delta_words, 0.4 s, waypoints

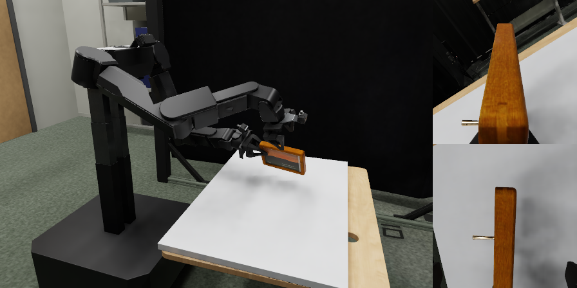R 240 375 1084, 45 85 28, -46 48 -75, 89. L 188 456 1173, 87 14 -48, -48 49 -73, 21. Camera 581, 0 34 94, 100 0 0

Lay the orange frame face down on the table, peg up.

R right 14 down 41 away 17 tipleft 2 open 1 L left 6 up 15 near 13 tipnear 2 cw 1 tipright 1 close 21
